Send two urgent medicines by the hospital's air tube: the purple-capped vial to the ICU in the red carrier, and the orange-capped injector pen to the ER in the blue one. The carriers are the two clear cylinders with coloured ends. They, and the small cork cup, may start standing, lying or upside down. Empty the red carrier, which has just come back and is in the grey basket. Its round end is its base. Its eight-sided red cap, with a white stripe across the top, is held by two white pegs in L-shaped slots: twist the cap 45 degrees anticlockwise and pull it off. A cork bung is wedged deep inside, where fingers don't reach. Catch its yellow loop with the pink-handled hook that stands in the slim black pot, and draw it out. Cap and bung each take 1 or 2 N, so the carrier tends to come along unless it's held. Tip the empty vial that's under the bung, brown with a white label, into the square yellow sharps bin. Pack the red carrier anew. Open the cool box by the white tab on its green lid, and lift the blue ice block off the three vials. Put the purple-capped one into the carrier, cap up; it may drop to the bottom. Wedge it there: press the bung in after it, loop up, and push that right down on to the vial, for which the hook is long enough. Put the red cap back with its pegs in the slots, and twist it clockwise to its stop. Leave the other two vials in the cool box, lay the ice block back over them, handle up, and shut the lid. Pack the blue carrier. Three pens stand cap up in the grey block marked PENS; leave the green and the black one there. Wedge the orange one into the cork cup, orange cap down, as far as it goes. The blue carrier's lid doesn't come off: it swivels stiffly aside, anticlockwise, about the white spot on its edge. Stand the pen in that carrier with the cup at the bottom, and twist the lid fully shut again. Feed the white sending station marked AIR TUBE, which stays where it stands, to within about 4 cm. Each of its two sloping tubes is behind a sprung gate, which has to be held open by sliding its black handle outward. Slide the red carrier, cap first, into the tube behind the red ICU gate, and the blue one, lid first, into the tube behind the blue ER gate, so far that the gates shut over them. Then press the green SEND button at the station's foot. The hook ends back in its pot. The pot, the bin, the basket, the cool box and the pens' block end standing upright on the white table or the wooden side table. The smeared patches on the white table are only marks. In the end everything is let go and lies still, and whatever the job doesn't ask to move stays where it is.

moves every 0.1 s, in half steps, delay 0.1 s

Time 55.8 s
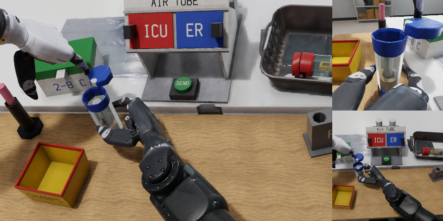C550 R434666388409525532533500594041e499648299 L421644393472596497576524560088e365583345

L544500494
L539498483498502501500
L536498475
L530498467491502500500
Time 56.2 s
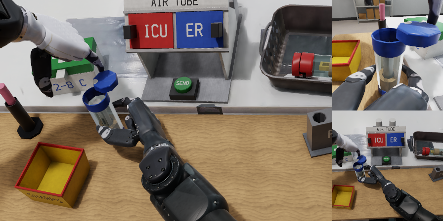C550 R434666388409525532533500594041e499648299 L428644392471596497576524561088e370583347

L525496463484502500500
L514492463479500503500
L506490465475500505500
L493490472480500504500
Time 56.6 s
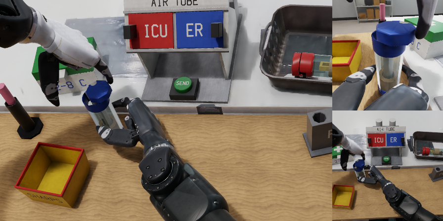C550 R434666388409525532533500594041e499648299 L432643383470594483576534556088e372582348

L486492476486500503500
L482496480494498501500
L478498485
L482498492
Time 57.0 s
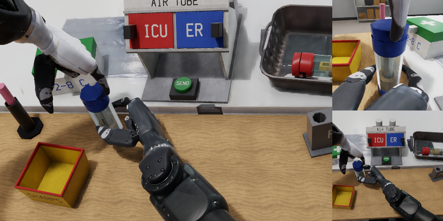C550 R434666388409525532533500594041e499648299 L430642379469592478576538553089e372581348

L486500496e489484497
L498490501e502478499
L504476507
L513466511
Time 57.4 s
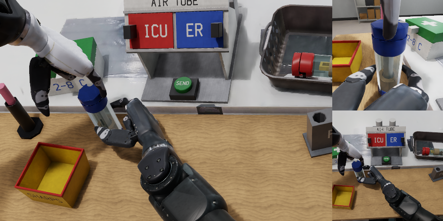C550 R434666388409525532533500594041e498648299 L429640378469592477575539553089e371578348

L517464511
L515476506
L506488503
hold
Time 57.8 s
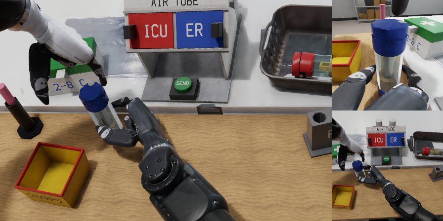C550 R434666388409525532533500594041e499648299 L431636379469592477575539554089e373576348

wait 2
R500490500
R500480500
R497462490505496502490
R496448480509492504490
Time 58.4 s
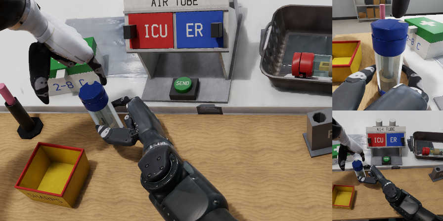C550 R434664388409526532533500594041e500648299 L431636379469592477575539554089e373576348

R496448463516486507490
R499454453518482508490e550508486 Le504482500
R506460442518480513490e556510480 Le504480500
R515454441519478514490 L498498505
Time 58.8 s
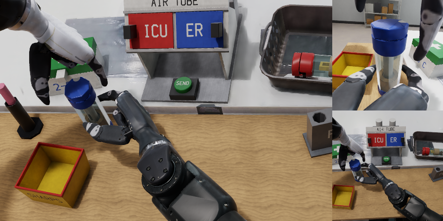C550 R432654381405518525524491597041e506649297 L432636379469592477575539554089e373575348

R528446439517478518490 L502494508502494492476
R532442434514476522490 L502490512503486485476
R544434432510476531490 L501476522499474466489
R557428434504478537490 L498466526497468449500
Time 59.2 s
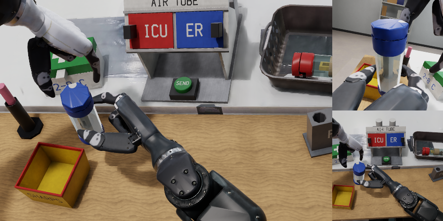C550 R435641369400501510510482598041e516651293 L433633381477595477575532558067e371574347

R565430452493486545490 L490460526486472437500
R565436468484492553490 L482460521477478430500
R538466499476500552490 L481470515468482431500
R509492520471506551490 L480480509462486432500
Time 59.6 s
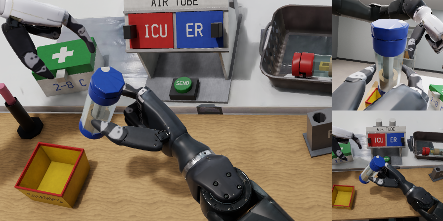C550 R447627362405469503506491599041e521653286 L434623384524591465574507567067e360580343

R482508526477506536490 L482492501459484434500
R471512521485504522490 L484502495455482436500e479600475
R479504512492502511490 L487518484454478438500e474614462
R489496504497500506490 L491530475452474438500
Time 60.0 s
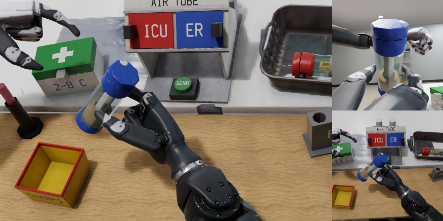C550 R447630366413452513510507599041e513657283 L431617384564558449567492574067e354595338

R495494498 L491548464451468440500
R497494499 L493558458453462444500
R497496499 L493572447457456448500e467632388
R497496499e488504495 L494584439460450449500e484646369
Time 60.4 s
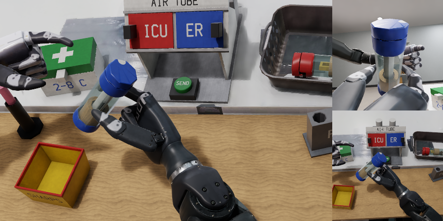C550 R446630367414451513510508599041e512657284 L430621379590511457544491589067e348615325

R497496499 L499588436467450452500
R496496497 L501594436473452460500
R497500495 L502568451483464473500e535598391
L506546465487476480500e541578413
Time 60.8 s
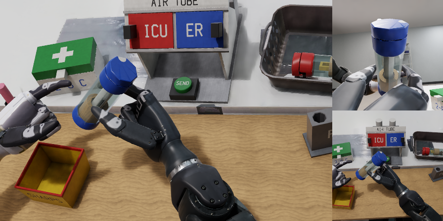C550 R446629367415450513511508599041e511657283 L429637368597477491509499600067e348639302

L502522487491486489500
L504512495494496494500
L504504500
L504502500
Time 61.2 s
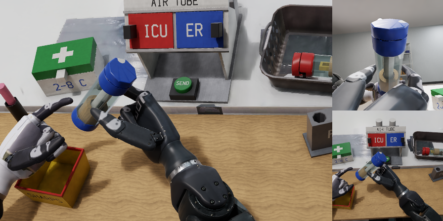C550 R446629367414450513510508599041e510657283 L429639367596472498503501600067e352646294

L506502499
L505502502
L504502503
hold
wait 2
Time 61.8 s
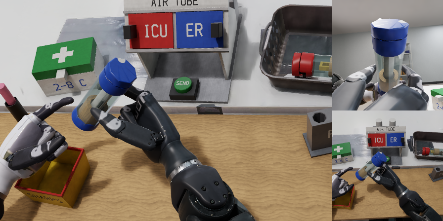C550 R446629367414450513510508599041e510657283 L429639367596472498503501600067e352646294

hold
L509498500499498503500
L520496498498498505500
L529494495
L532492496499500503500e527522492
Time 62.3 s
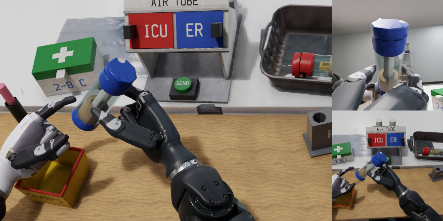C550 R446629367414450513510508599041e510657283 L431639367596473500501503600067e353646294

L529492498e530524488
L521488497
L518496495
L517498497
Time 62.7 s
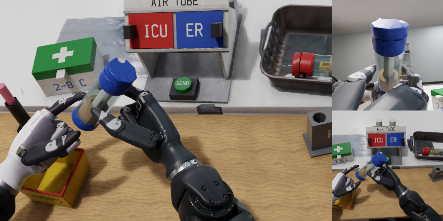C550 R446629367414450513510508599041e510657283 L437638367597474500501504600067e357649294

L517496497
L517496497
L512496498
L508498498499500503460
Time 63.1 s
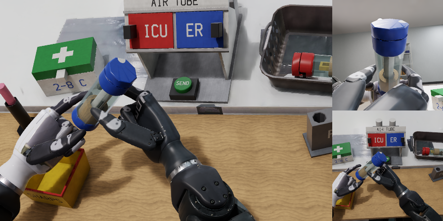C550 R446629367414450513510508599041e510657283 L439637367596474500501504600067e358650294

L504500500499500503460e508506493
L502500499501500502460e508506493
L502500499501500502463
L501500497501500502463
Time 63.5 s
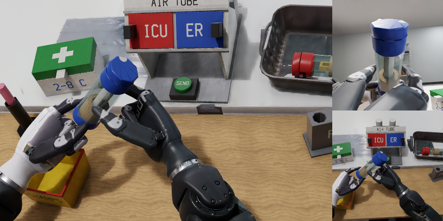C550 R446628367415450513511508599041e510657283 L440637367597474500501504600041e359651294

L499502498501500502463
hold
hold
hold
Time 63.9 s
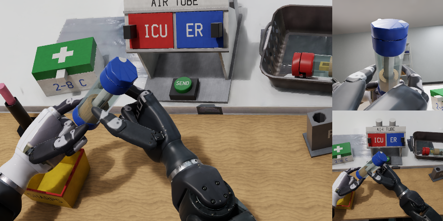C550 R446629367415450513511508599041e510657283 L440637367597475500501504600041e359651294

hold
R500500500500500500529
R500500500500500500529
R500500500500500500523
R501500502500502500506
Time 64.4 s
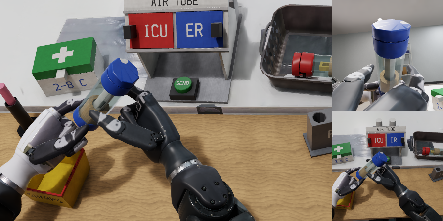C550 R446629367414450513510508599061e510657283 L440637367597476500501504600041e359651294

hold
hold
hold
R512506500
R524512498
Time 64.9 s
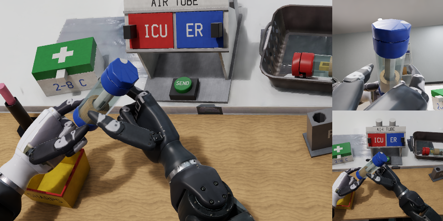C550 R446629367414450513510507599062e511657283 L440637367597476500501504600041e359651294

R545526498503500494529
R564536499507502487529
R570534511516506468515
R567524518527510450500
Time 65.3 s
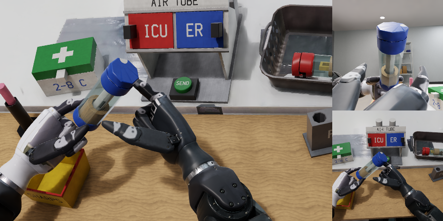C550 R452632366412454510511502599088e516656282 L440637367597476500501504600041e359651294

R562510529536510437500
R559496536542510431500e571456536
R558490539542510428500e566452536
R557490537539510430500
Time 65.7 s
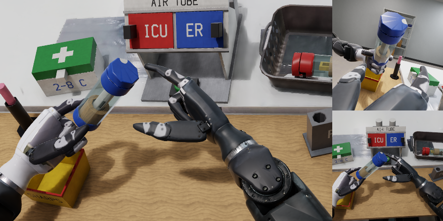C550 R462635370401492510512473596088e529651286 L440637367597476500501504600041e359651294

R553492534539512430500 L499498503505502509490
R556488535539514430500 L494496506511504516490e489488513
R553488534536516429500 L486488512528506537490e466468530
R553488534536518429500 L479480521538506552490
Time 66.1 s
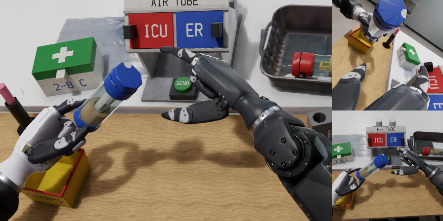C550 R471637376409536522499447585088e539642291 L440638367599484497503499600041e357649295

R550486532536520429500 L477466524551504559490
R549486530534522429500 L480460522560504558490
R545486528532524430500 L484456520564500554490
R541486528530524431500e509474520 L487454518566496548490
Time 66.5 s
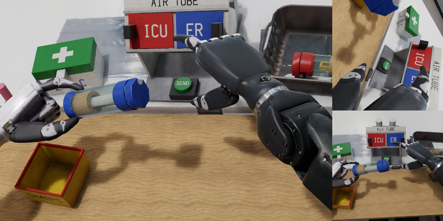C550 R480637381441567545480434572088e547633295 L436633370597524496512466593041e349639304

R535488526527524430500e496482521 L494448517569488542490
R529494523523524435500 L497446515572484538490
R520496519523522435500 L506444510571480534490
R518498520523524435500e454524516 L509446509570476532490
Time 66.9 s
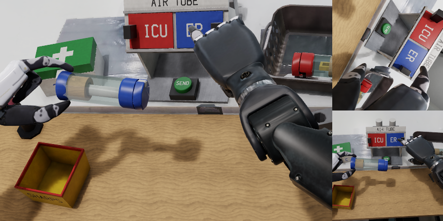C550 R489637387491575566458437565088e546630298 L435625373584549523521431569041e346633308

R511506516520522436500 L519444505568470531490e532526508
R506512515517520436500 L527446503567466529490e549542509
R511510519517518436500e460512518 L541450500560462526490
R513498523520516438500e458520512 L548458501553458530490
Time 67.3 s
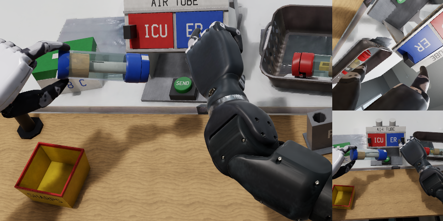C550 R494638390535557574441452565088e540633301 L437616376560547565530412536041e352636310

R505510513511512457500 L564462499547458535490
R500520504503508473500 L573468500539458538490
R502508503502504487500e478524489 L585478501531460547490e647538533
Re479530482 L596488499521462555490e657528531
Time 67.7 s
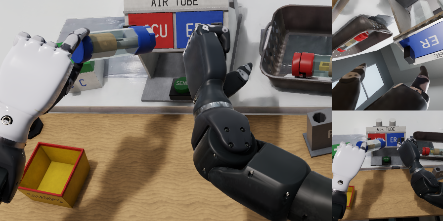C550 R495637393554537575434463565088e535635303 L447612377520534592550416520041e372645316

R496512497 L595500502510470554490
R494516494 L592502501503478555490
R498508497 L567496501503486542490
Re481524483 L548490501502494524490
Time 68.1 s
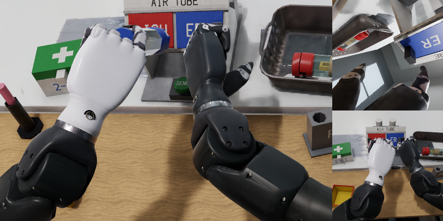C550 R496638393555537575434464566088e532638301 L462614378487530594574440530041e395646322

Re482524485 L523490501501498511490
R495512496 L508492502
R495506498 L504494500
R504494503 L502496499
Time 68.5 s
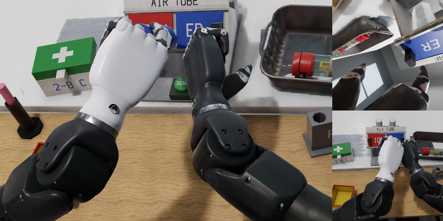C550 R495639392555537575434465566088e531640300 L466614379483529594579446531041e401644325

R504492503
hold
hold
hold
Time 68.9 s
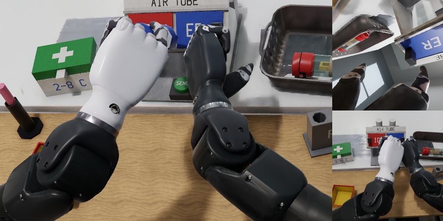C550 R495638392555537575434464566088e530641299 L467614379483529594579446531041e401643325

hold
R502508508498502501500
R504516516497504502500
R505526525494508501500
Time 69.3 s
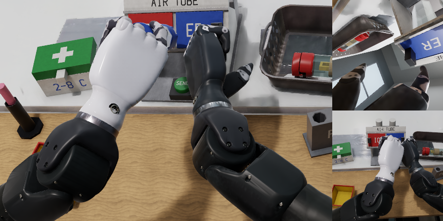C550 R496639393555538574435465567088e529641300 L467613379483529594578446531041e401643325

R504530532493508504500e457510510
R500518521491510505500e456512508
R496510505488512507500
R501504490483518507500
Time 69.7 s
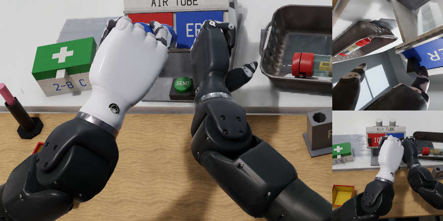C550 R498643397559542568440467573089e524642301 L467613379483528594578446531041e401643325

R512494484480522509500
R522490486486516508500
R531486490491510505500
R547492490495508503500 L506504503
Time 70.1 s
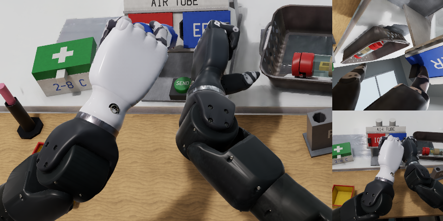C550 R500645394564553555450474583089e521642302 L467613379483528594578446531041e401643325

R557494491498506501500 L511506508502502499490
R561494491 L523514512503502498490
R559498490 L531518515
R546500493 L528520509
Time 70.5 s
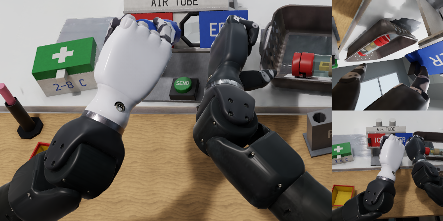C550 R507644393564555554452475584089e526641301 L469614381483527595578444530041e402643325

R534500495 L523516508502502499490
R525498495 L521510509
R521498497 L518512508
R520500498 L517510506
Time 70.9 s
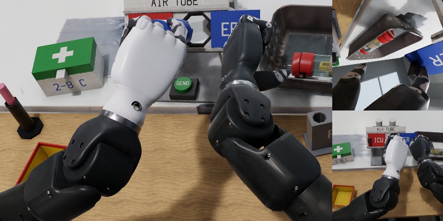C550 R512644392564555554452475584089e530641299 L473617383483526595578444529041e405644325

R518500499 L517506506502502499490
R515498498 L513504502
R512498498 L511506503
R511498499 L514506504
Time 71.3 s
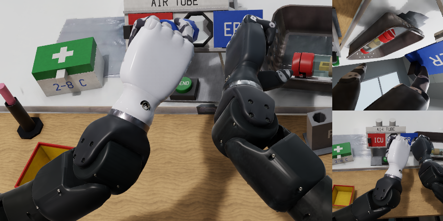C550 R512644392564554554452475584089e530641299 L475618384484525595577443528041e406644324

R512498500 L512506505502502499490
R512498500 L508504502
R509498500 L504502500
R504498500
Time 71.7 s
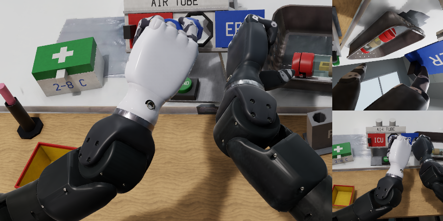C550 R513643392565554554452475584089e531641299 L476619385484525596577443528041e407644324

hold
hold
hold
hold
hold
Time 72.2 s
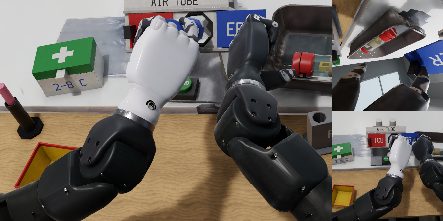C550 R513643392565554553452475584089e531641299 L476619384484525596578443527041e407644324

hold
L499504503
L500506504
L499510507
L500512509502500499490
L499510507
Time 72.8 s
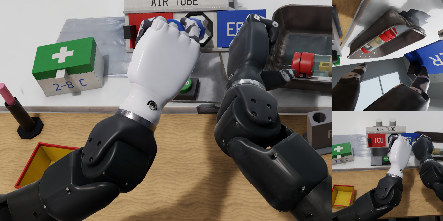C550 R514643392565554553452475584089e531641299 L477620385485524596577443527041e407644324

L499510507
L500510509
L501510511
L501508511
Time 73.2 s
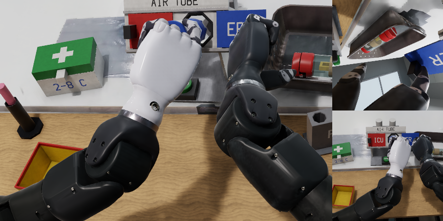C550 R514643392565554553452475584089e531641299 L477622387485524596577442527041e407645324

L501508511
L501508511
L502508508
L502508508
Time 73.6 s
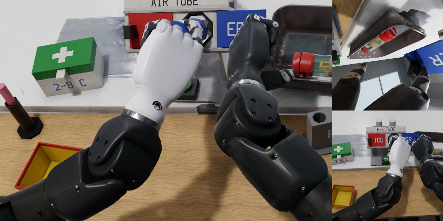C550 R514643392565554553452475584089e531641299 L477623388485523596577442526041e407645323

L502510512
L502510512e509506491
L502510512e510508490
L501510511
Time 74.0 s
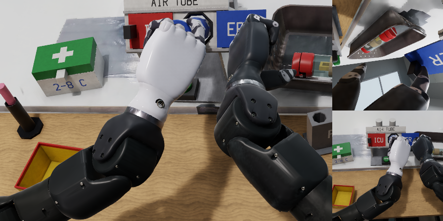C550 R514643392565554553452475584089e531641299 L478625390486523596578442526041e408645323

L499512510
L500510512
L500510512
L500510512
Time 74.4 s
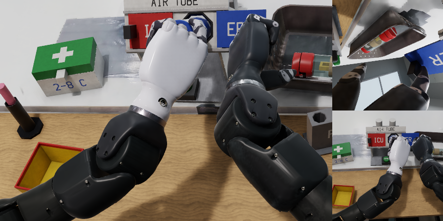C550 R514643392565554553452475584089e531641299 L478626392485523596578442526041e409645322

L500512512
L501510513e512506489
L501510511e514508488
L501512511
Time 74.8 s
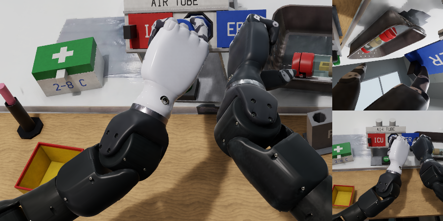C550 R514643392565554553452475584089e531641299 L479628394485523596578442526041e410646322

L501512511
L500510512
L500510512
L501512513
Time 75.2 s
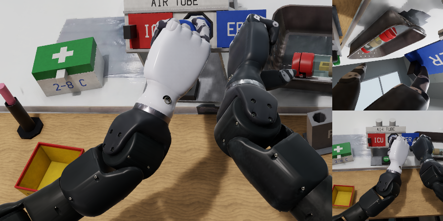C550 R514643392565554553452475584089e531641299 L479630396485523596577442526041e411646321

L500510512e511504491
L500510512e513504490
L501510511
L501510511
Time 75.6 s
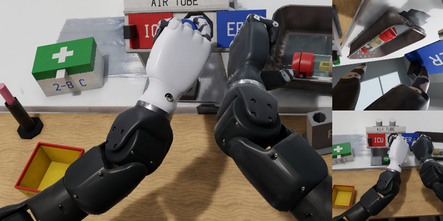C550 R514643392565554553452475584089e531641299 L480632398486523596577442526041e413646320

L500510512
L501512513
L501510513
L501510513
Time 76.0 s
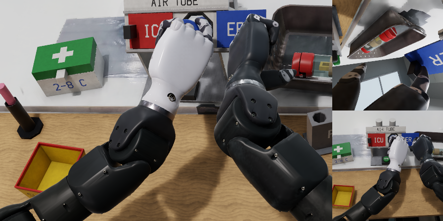C550 R514643392565554553452475584089e531641299 L480633400485523596578442525041e414646320

L501510513e515502494
L500508512e514502492
L501510511
L501512511
